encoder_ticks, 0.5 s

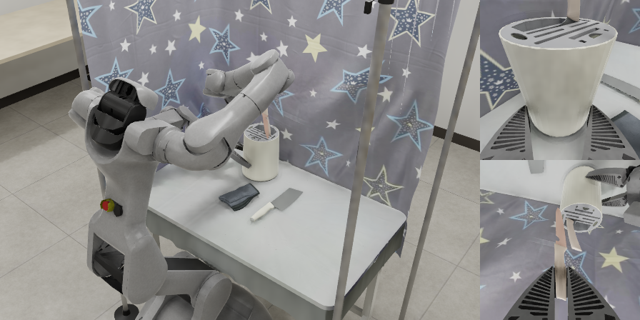R joints 47 -9 -123 -106 -38 -13 64, 663 81 393, 84 5 -54, -15 98 -14, 20. L joints 44 29 19 -64 -7 22 -46, 691 176 80, 56 -56 -62, -71 -70 0, 112. Camera -765 -996 1345, 63 53 -56, 64 -77 0
2584,1943,648,838,1612,1901,2778,20,2553,2378,2259,1318,1970,2293,1519,112

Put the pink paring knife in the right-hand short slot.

2556,2004,623,906,1623,1804,2766,15,2553,2378,2259,1318,1970,2293,1519,111
